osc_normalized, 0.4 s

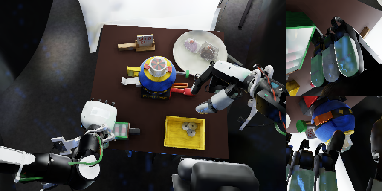R 357 -113 164, -24 95 -20, -93 -16 32, 42, tips 45 105 69, 47 39 75, 21 76 6, 35 74 -10, 48 73 -25. L 284 161 32, -1 -26 -97, 100 3 -2, 46, tips 31 -106 74, 31 -33 77, 20 -73 13, 36 -71 1, 49 -73 -16. Camera 131 19 767, 35 3 -94, 7 -100 0

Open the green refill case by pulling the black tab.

[-0.164, 0.285, 0.003, -0.152, 0.013, 0.161, 0.15, 0.000, 0.000, 0.000, 0.000, 0.000, 0.000, 0.000, 0.000, 0.000, 0.000, 0.000, 0.000, 0.000, 0.000, 0.000, 0.059, 0.030, 0.076, 0.010, -0.003, -0.106, 0.53, 0.000, 0.000, 0.000, 0.000, 0.000, 0.000, 0.000, 0.000, 0.000, 0.000, 0.000, 0.000, 0.000, 0.000, 0.000]
